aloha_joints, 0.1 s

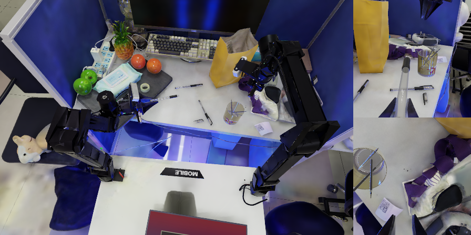R joints 10 96 101 -79 2 -54, 356 -255 226, 26 0 -97, 86 -45 23, 15. L joints -2 83 18 66 69 1, 275 136 178, 33 -94 0, -94 -33 2, 8. Camera -176 14 894, 47 3 -88, 9 -100 1
[-0.030, 1.456, 0.312, 1.154, 1.207, 0.011, 0.09, 0.173, 1.670, 1.766, -1.373, 0.037, -0.943, 0.17]

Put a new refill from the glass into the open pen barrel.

[-0.030, 1.456, 0.312, 1.154, 1.207, 0.011, 0.00, 0.172, 1.684, 1.686, -1.398, 0.021, -0.891, 0.18]
